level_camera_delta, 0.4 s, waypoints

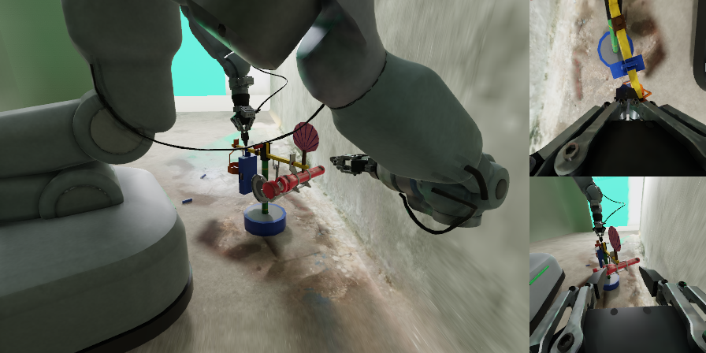R 188 200 638, -28 18 94, 96 0 29, 59. L -71 276 1037, 10 97 -22, -89 -1 -45, 0. Camera 558, 0 36 93, 100 0 0

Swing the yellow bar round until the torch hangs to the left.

R500500500500500500501 L496501496500500500500
